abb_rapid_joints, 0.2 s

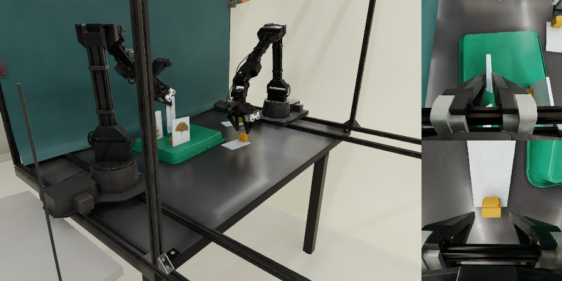R joints 5 12 24 1 60 12, -33 -126 60, -1 -10 -99, 99 -14 0, 53. L joints 38 -4 32 -55 34 78, 189 76 177, -1 -73 -68, -100 0 0, 5. Camera -745 899 493, 61 -71 -36, -76 -65 0
T_ROB_R: MoveAbsJ [4.8,11.6,24.0,1.4,60.1,12.2], vmax, fine, tool0;
T_ROB_R: g_MoveTo 53.1;
T_ROB_L: MoveAbsJ [38.4,-3.5,32.5,-54.7,33.9,78.4], vmax, fine, tool0;
T_ROB_L: g_MoveTo 4.5;

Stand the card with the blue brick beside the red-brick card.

T_ROB_R: MoveAbsJ [4.7,13.8,26.8,2.3,54.7,11.8], vmax, fine, tool0;
T_ROB_R: g_MoveTo 53.5;
T_ROB_L: MoveAbsJ [38.4,-2.5,33.5,-57.0,32.7,80.9], vmax, fine, tool0;
T_ROB_L: g_MoveTo 0.0;
